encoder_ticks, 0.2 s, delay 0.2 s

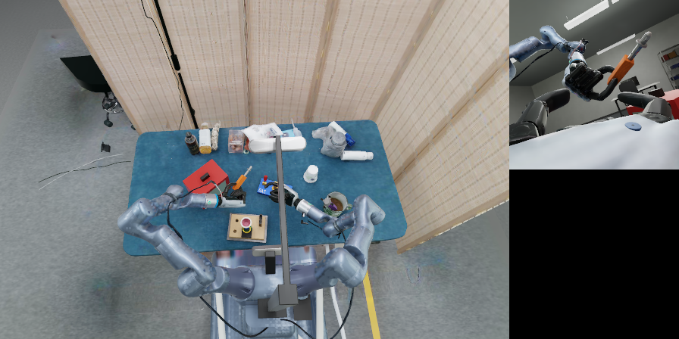R joints 52 -87 -1 -87 -80 59 95, 375 -18 214, -4 87 50, 89 25 -37, 54, tips -3 88 129, -15 131 148, -20 78 91, -37 79 82, -54 81 72. L joints -64 -45 -2 -100 143 42 70, 403 117 244, 93 -21 -29, -35 -65 -67, 20, tips -1 97 117, 19 115 148, 19 79 82, 36 83 73, 54 83 67. Camera -119 46 1397, 46 -1 -89, -4 -100 -2
2637,1058,2036,1053,1141,2715,3125,54,-3,88,129,-15,131,148,-20,78,91,-37,79,82,-54,81,72,1315,1537,2028,914,3669,2522,2847,20,-1,97,117,19,115,148,19,79,82,36,83,73,54,83,67

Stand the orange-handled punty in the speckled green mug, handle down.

2662,919,2084,1170,1183,2698,3167,51,-3,88,129,-15,132,148,-20,78,90,-37,79,82,-54,81,72,1331,1513,2012,915,3693,2488,2930,0,-1,97,117,18,115,148,19,79,82,36,83,73,54,83,67
